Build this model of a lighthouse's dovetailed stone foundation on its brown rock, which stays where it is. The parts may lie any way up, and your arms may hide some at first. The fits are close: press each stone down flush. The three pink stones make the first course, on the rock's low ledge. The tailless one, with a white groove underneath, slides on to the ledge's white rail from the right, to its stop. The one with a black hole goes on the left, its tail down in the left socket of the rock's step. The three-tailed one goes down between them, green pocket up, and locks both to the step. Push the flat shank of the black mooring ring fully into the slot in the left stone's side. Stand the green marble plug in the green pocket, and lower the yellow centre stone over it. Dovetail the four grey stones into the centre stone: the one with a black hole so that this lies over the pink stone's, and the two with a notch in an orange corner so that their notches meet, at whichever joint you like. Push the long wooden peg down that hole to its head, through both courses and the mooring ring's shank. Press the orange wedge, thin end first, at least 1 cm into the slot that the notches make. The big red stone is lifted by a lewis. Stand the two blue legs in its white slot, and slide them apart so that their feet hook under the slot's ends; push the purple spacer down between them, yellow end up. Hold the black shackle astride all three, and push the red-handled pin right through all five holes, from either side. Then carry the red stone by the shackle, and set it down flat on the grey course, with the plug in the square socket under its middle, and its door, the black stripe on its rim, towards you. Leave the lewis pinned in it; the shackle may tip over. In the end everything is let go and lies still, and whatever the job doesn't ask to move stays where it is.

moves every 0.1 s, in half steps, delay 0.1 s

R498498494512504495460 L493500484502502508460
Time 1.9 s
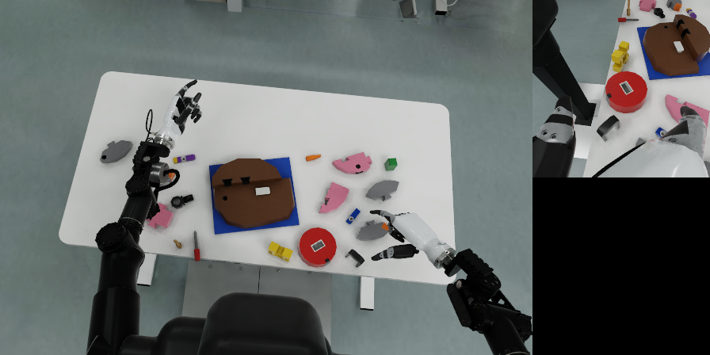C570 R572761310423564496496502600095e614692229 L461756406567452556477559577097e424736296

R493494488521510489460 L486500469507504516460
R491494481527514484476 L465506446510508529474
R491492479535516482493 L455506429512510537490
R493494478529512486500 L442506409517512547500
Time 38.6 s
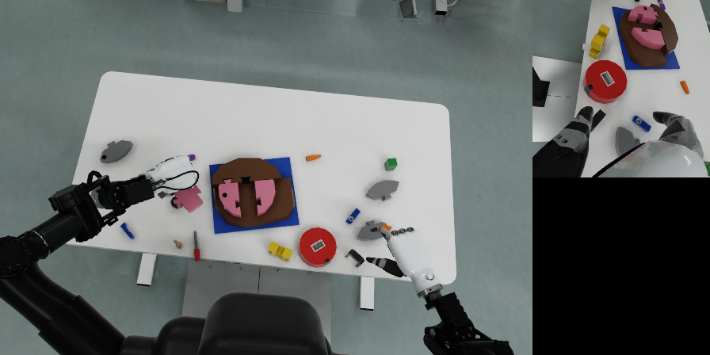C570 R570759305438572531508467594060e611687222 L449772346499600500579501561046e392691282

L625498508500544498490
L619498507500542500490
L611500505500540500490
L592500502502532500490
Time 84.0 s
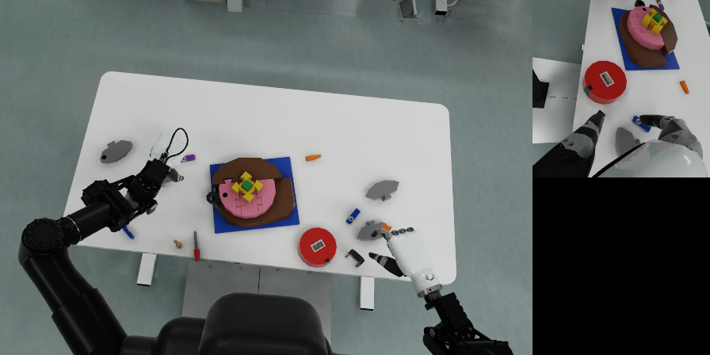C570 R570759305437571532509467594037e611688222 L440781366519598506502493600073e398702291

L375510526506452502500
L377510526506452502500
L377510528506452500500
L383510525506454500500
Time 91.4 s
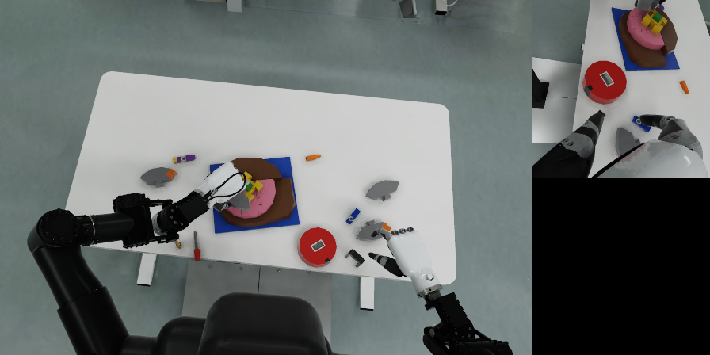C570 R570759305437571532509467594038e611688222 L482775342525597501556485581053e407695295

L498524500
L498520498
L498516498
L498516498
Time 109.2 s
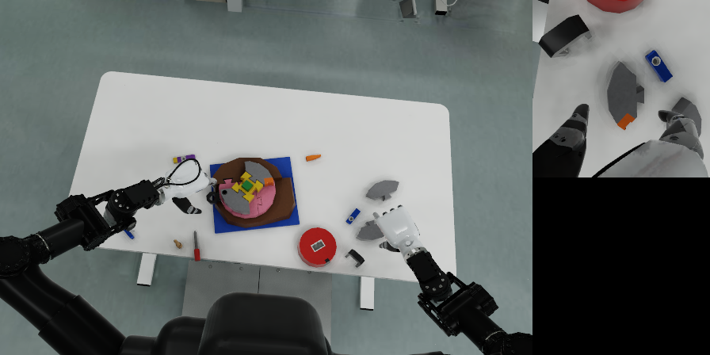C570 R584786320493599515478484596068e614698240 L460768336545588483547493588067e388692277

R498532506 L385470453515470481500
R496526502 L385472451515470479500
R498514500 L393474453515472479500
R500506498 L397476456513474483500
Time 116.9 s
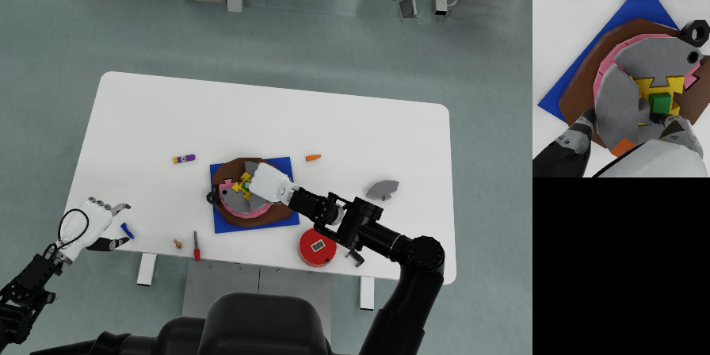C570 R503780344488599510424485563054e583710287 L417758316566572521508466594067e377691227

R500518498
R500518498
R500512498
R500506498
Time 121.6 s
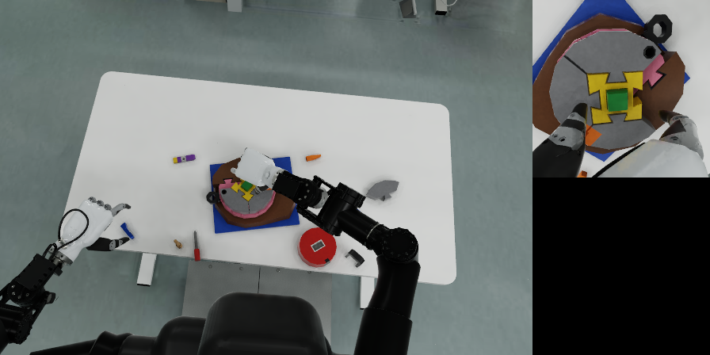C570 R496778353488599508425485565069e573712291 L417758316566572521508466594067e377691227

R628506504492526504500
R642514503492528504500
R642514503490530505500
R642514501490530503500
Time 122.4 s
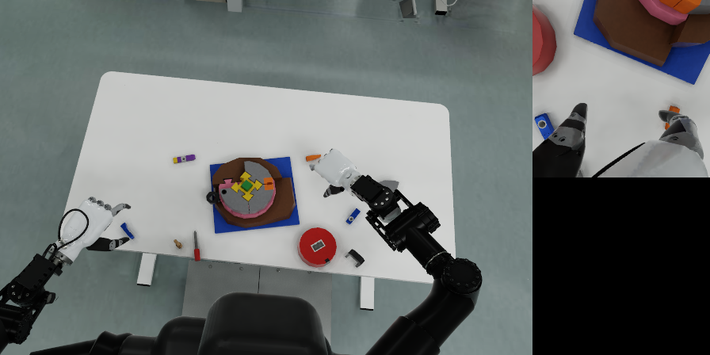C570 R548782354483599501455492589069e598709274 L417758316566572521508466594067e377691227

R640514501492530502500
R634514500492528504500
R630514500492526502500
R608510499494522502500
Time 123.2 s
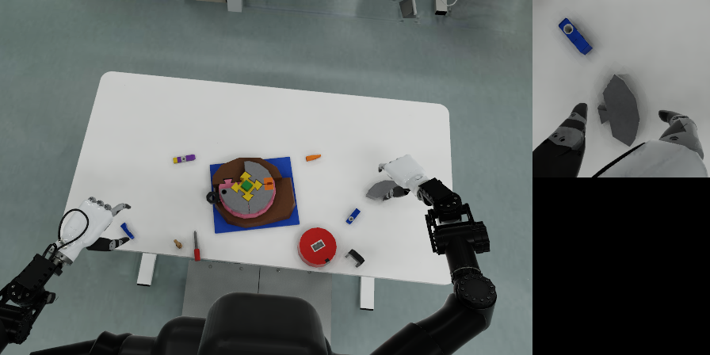C570 R591788354479598497484500599069e604712267 L417758316566572521508466594067e377691227

R498524500
R496514498
R498504500
hold
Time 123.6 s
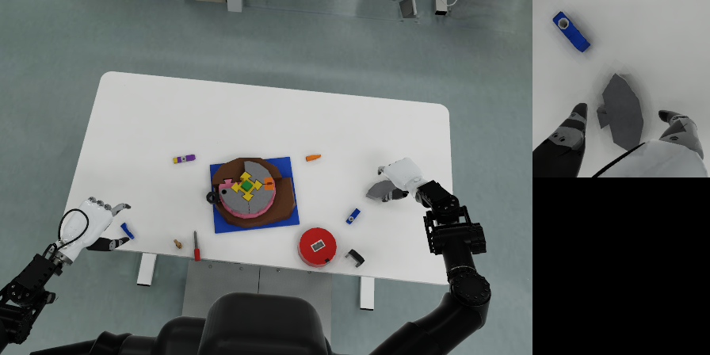C570 R591792353479598496485501599069e603714268 L417758316566572521508466594067e377691227

hold
R498510500500500500489
R496524500500500500489
R494530498500500500495
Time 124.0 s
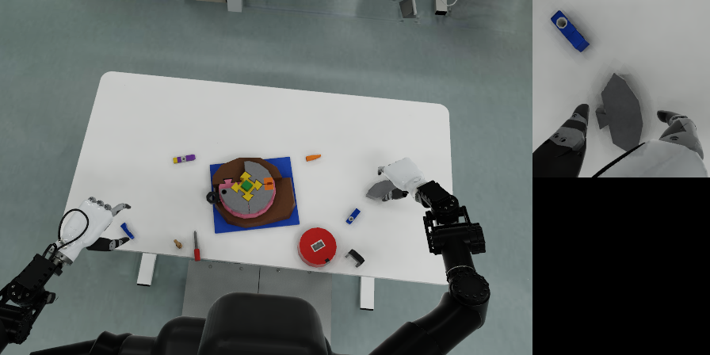C570 R591793354479598496485500599064e603715269 L417758316566572521508466594067e377691227

R494528498
R494522498
R496520500
R498510500
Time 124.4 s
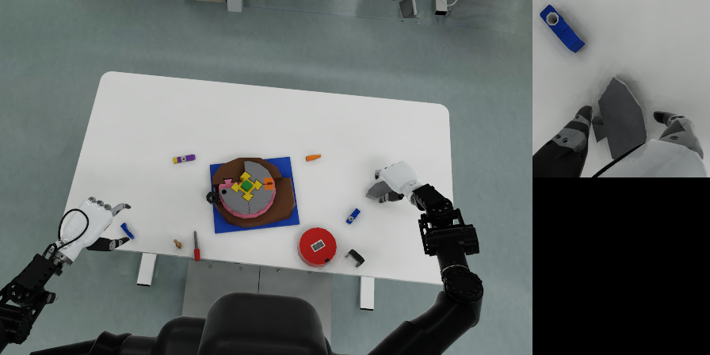C570 R590798353479598496485500599062e602717269 L417758316566572521508466594067e377691227

R498504498
hold
hold
hold
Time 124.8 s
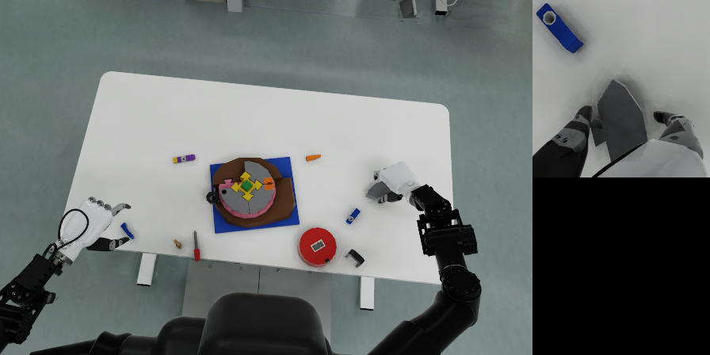C570 R589799353479598496485501599062e601718270 L417758316566572521508466594067e377691227

R500500500500500500460
R500500500500500500460
R500500500500500500460
R500500500500500500460
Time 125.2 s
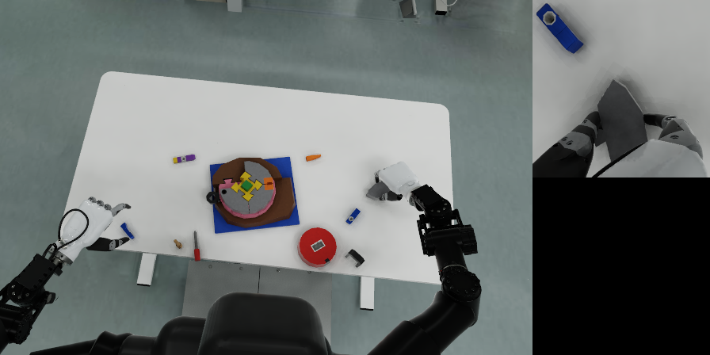C570 R589799353479598496485501599043e601718270 L417758316566572521508466594068e377691227

R500500500500500500460
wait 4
R500482500
R500464500
R491436511
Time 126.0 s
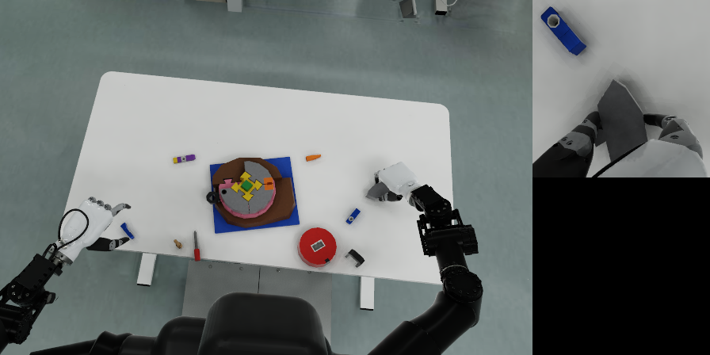C570 R589799353479598495485501599044e602718270 L417758316566572521508466594068e377691227

R477420515502498502490
R454402527504494504490
R442394530504492504490
R420398535504488504490
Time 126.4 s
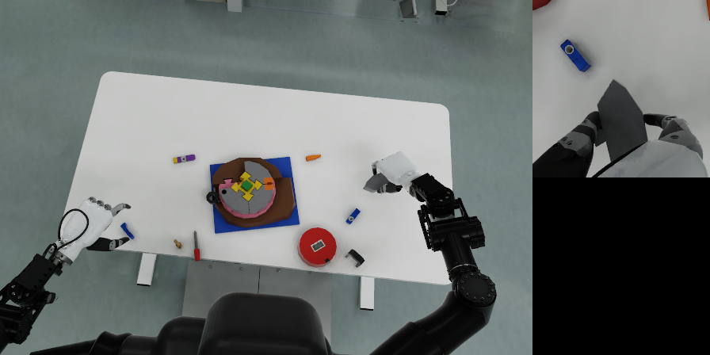C570 R582783355477597494482502598044e603709269 L417758316566572521508466594068e377691227

R408408538504488504490
R386438537502484504490
R374464536502482504490
R366484528502482504490
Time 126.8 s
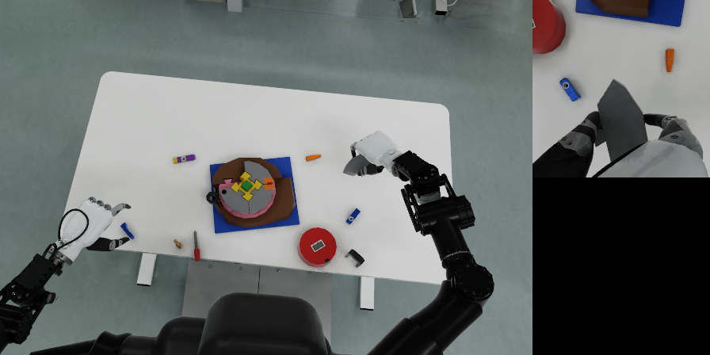C570 R564768362475597493474500597044e598704274 L417758316566572521508466594068e377691227

R363492523502480504490
R363496515500480502490
R362496511500480500490
R360496503502480500490
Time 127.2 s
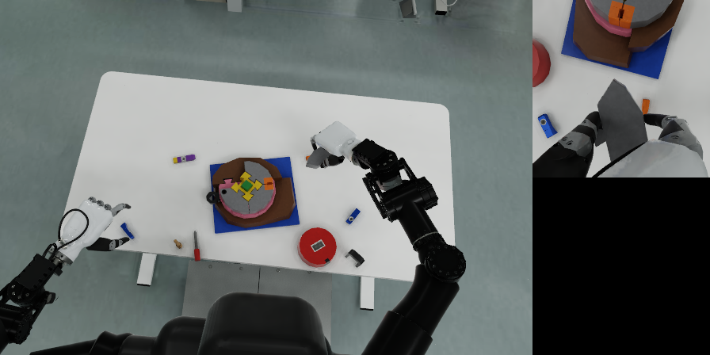C570 R538767366475596491462499593044e587706284 L417758316566572521508466594068e377691227

R362496497502480500490
R363498487500478498490
R363496481500478498490
R368504474502478496490
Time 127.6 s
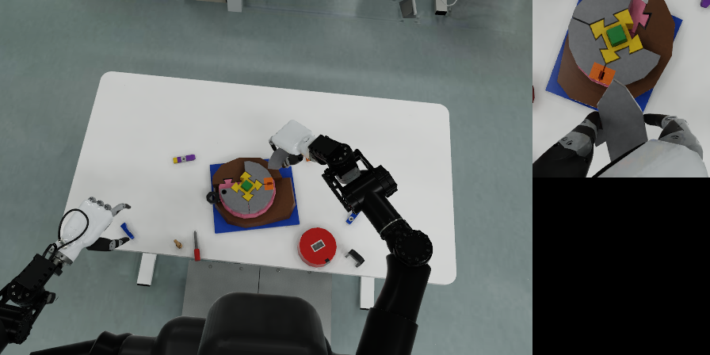C570 R511767365477597488450499587044e573707291 L417758316566572521508466594068e377691227

R374510472502480496490
R398516472502484496490
R418518473502486496490
R445516481502490498490
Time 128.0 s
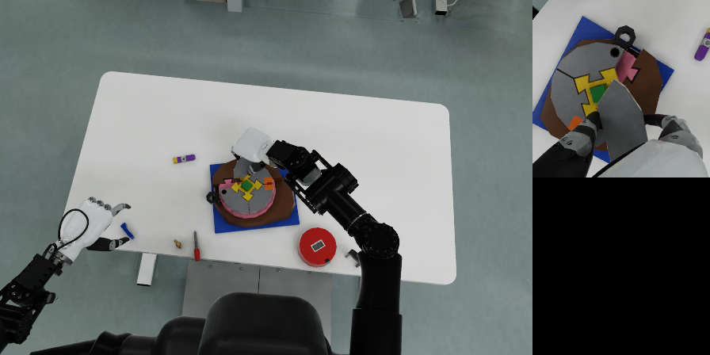C570 R491769360481597486441500581044e561708294 L417758316566572521508466594068e377691227

R455512485502492498490
R471510490
R475508492500496498490
R488504497
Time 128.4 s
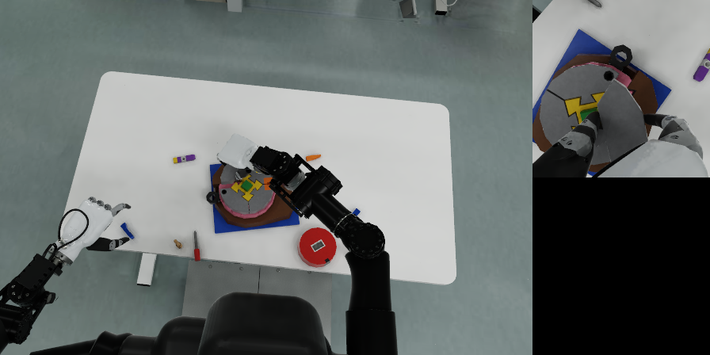C570 R482772357483598486437500577044e554710295 L417758316566572521508466594068e377691227

R494500496
hold
hold
hold
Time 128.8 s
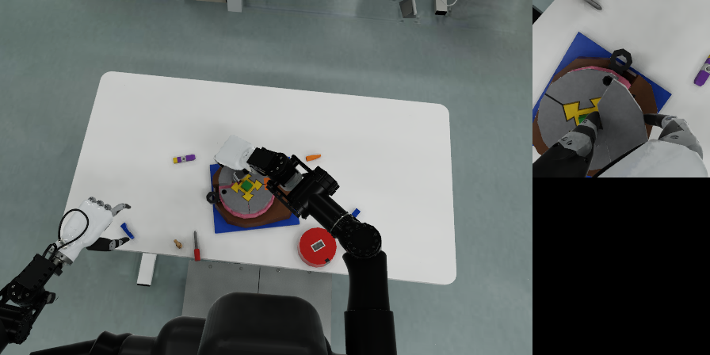C570 R480773356484598485436501577044e553710295 L417758316566572521508466594068e377691227

hold
R500514504
R500530504500500502490
R498540498
R498538496
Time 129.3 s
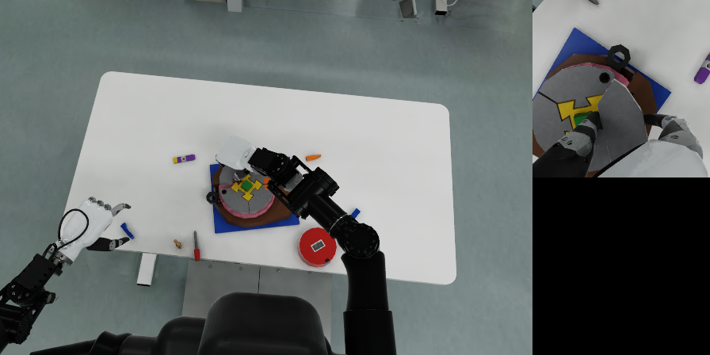C570 R481776357483598486436500577044e552712294 L417758316566572521508466594068e377691227

R498530496
R498524496
R498518496
R498520496
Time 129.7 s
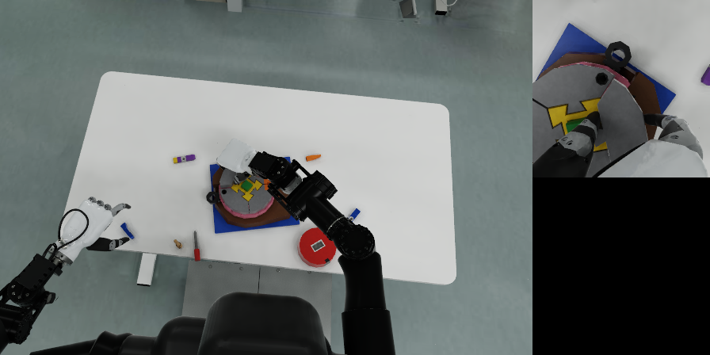C570 R481781357483598486436500577044e551715294 L417758316566572521508466594068e377691227

R502516496
R502508498
R500504498
R500504498
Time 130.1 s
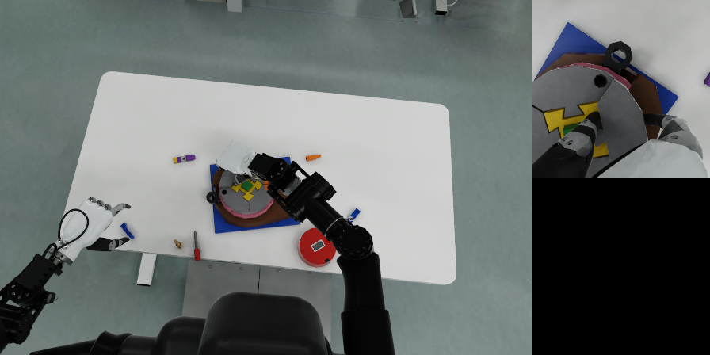C570 R480783356483598486436500577044e551716294 L417758316566572521508466594068e377691227

R500504498
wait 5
R500500500500500502520
R500500500500500502520
R500500500500500500517
R500498500500500500505
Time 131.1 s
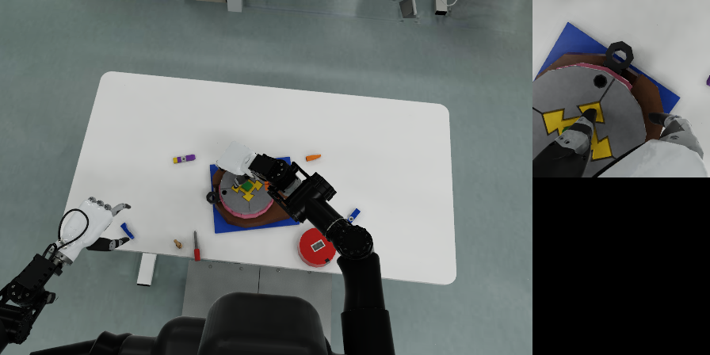C570 R480784356483597486436500577054e551716294 L417758316566572521508466594068e377691227

hold
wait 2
R502482500
R504468498
R527470486494504492500
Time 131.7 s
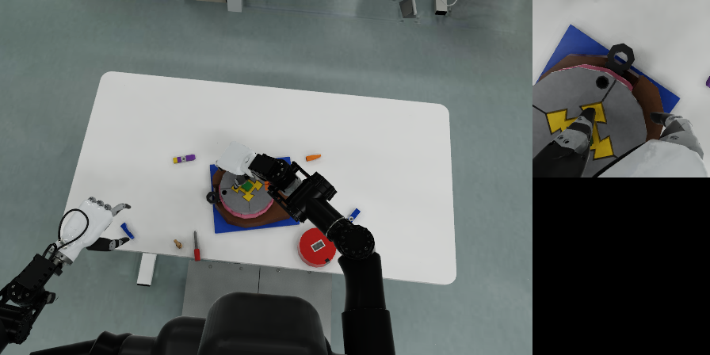C570 R481782356483597485436500577056e552715294 L417758316566572521508466594068e377691227

R548478471487506487500
R554486471487506487500
R554492473487508489500
R537506482492506493500
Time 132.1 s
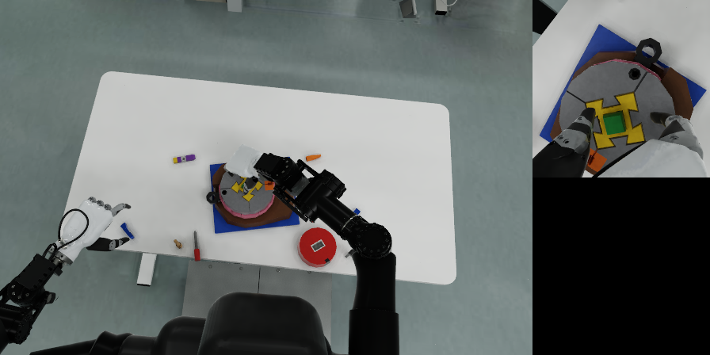C570 R488778350489597478438511578056e558710294 L417758316566572521508466594068e377691227

R519516491
R508524494
R504524498
R502522500
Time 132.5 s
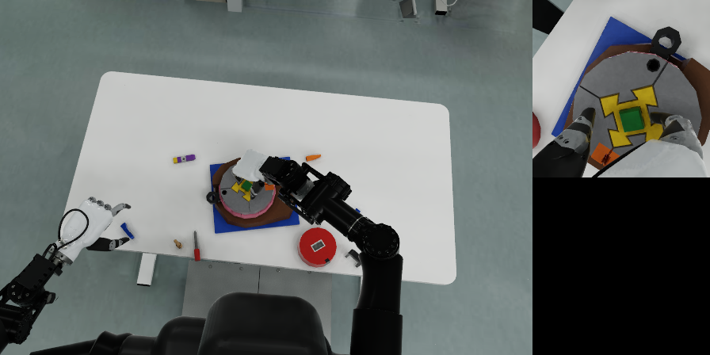C570 R493781348492597475441515579056e562710294 L417758316566572521508466594068e377691227

R500520498
R500514496
R500512496
R502510496
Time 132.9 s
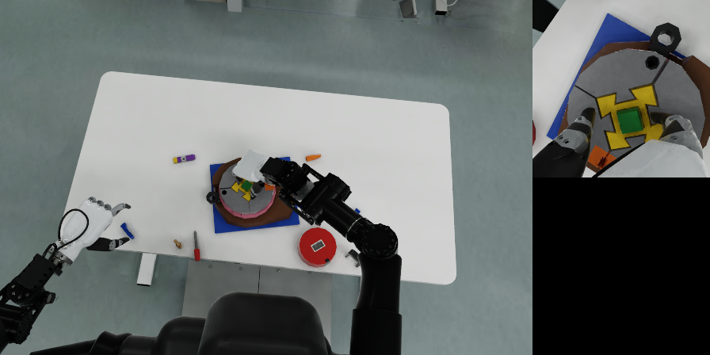C570 R493783348491597476441515579056e561711294 L417758316566572521508466594068e377691227

R502510494
R502510494
R502510494
R502510494
R502510494
R502510494
R502510494
R502510494
R502510494
R502510494
R502494494 L510514499494506498500
R502478494 L522530499488512499500
R521462487500506504500 L540552498478522499500
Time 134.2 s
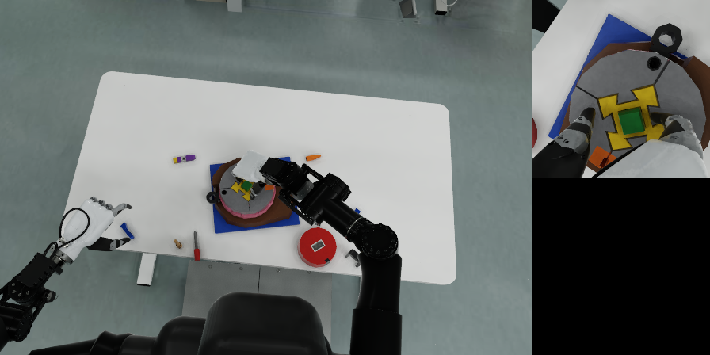C570 R493782348492596475441516579056e563711293 L418760316567573517510468594068e376692231

R543456479504512508500 L552568497472530498500
R580468465509518513500 L562582496468538496500
R601478452511522519500 L568592494464540496500
R619486444509526521500 L560580492470534498500
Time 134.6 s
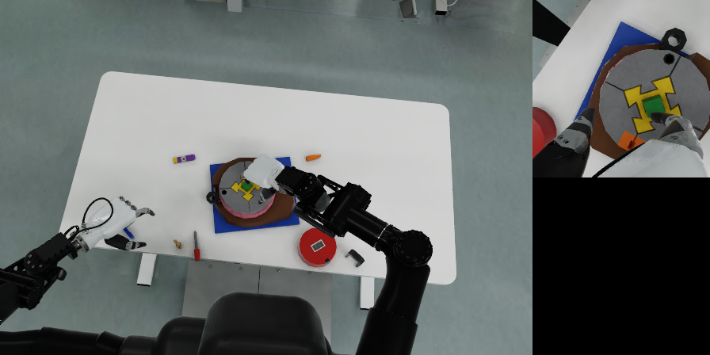C570 R501773341482596481447506584056e579708288 L428773316569571488530487595068e376693250

R621484444509528523500 L550566491478528499500
R621484442511528521500 L537548490486518501500
R621486442511528521500 L531536488492510500500
R621486440509530521500 L521524491
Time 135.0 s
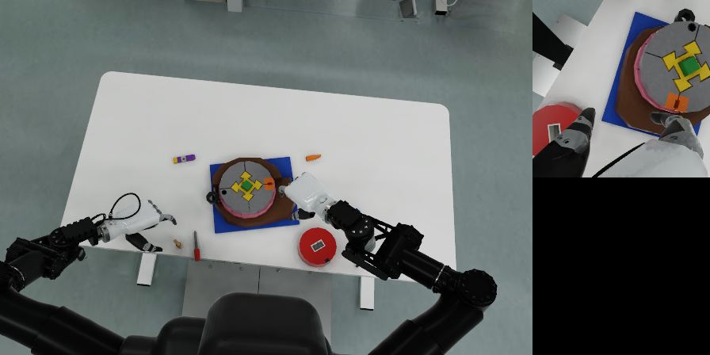C570 R522768330462593495462490592056e603707267 L438785314566568467545499589068e380698268

R621488440509530521500 L516518493
R620488438509528521500 L510510495e496514494
R620490436509528519500 L504504496e493512488
R615490441509528517500 L496502496
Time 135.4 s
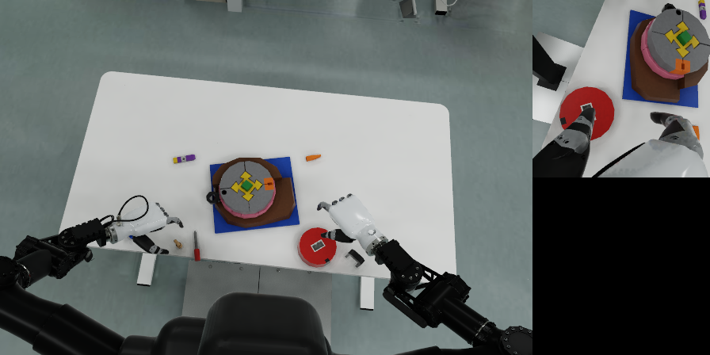C570 R544763319446584512483475595056e614700242 L440788314565568466546500589068e381700270

R605492445507526516500
R585494455505520514500
R570496464505516510500
R551496475502512506500
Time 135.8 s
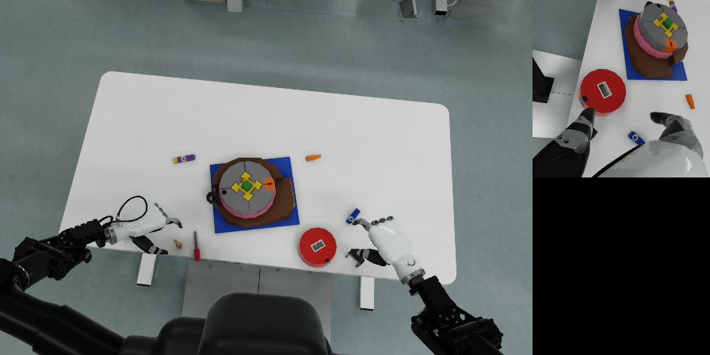C570 R560760310439576525499469595056e613691227 L440788313566567466546500589068e380701269

R539498480502510504500
R527498484502506504500
R520492493504504504500
R510488503506502502500 Le496508492
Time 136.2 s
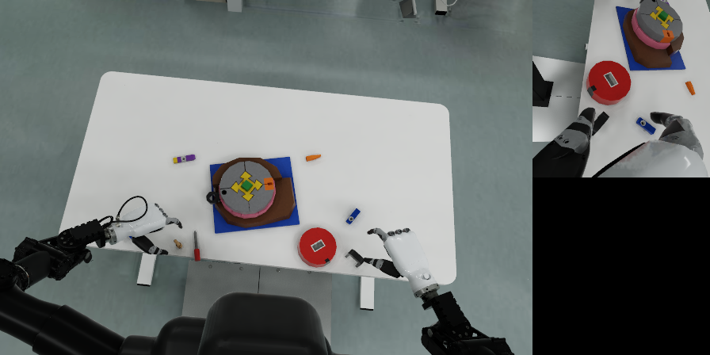C570 R569761303438573529508470595056e612687223 L440788313566567466546500589068e380701269

R503480516510500499500 Le496508492
R499488510
R500490508
R500496502
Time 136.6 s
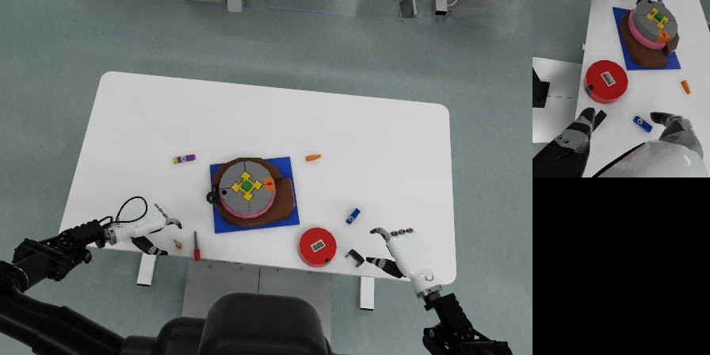C570 R570759305438571531509467594056e612688221 L440788313566567466546501589068e380701268

hold
hold
hold
hold
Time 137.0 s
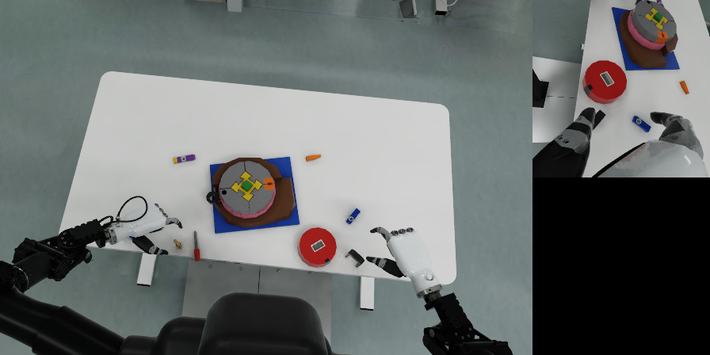C570 R570759305438571532509466594056e612688221 L440788313566567466546500589068e380701268

hold
hold
L510510497500500500460
L518518493500500500460
